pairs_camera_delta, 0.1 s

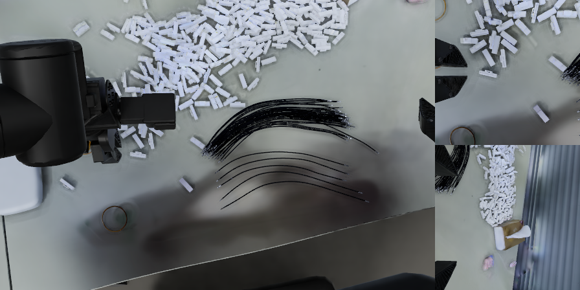R 329 -88 682, -31 -56 77, 92 -38 9, 108. L -180 8 836, 1 28 96, 7 96 -28, 14. Camera 842, 0 -28 -96

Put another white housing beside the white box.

L: position x=+1 y=-3 z=+3 rotation rx=-0.1 ry=+2.1 rz=+8.6 grip=+1
